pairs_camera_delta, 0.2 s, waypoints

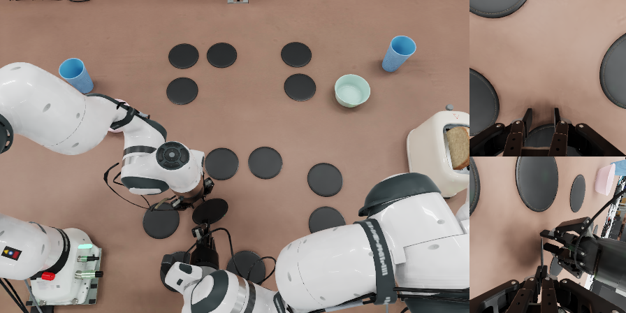R -83 193 956, -4 -57 82, -30 -77 -56, 5. L -119 141 1041, 5 40 92, 83 -53 19, 36. Camera 1032, -2 -36 -93

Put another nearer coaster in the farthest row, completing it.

R: position x=-2 y=+1 z=+0 rotation rx=+0.1 ry=+0.1 rz=-0.1 grip=-5 | L: position x=-2 y=-7 z=-7 rotation rx=+0.3 ry=+0.3 rz=+0.9 grip=-1
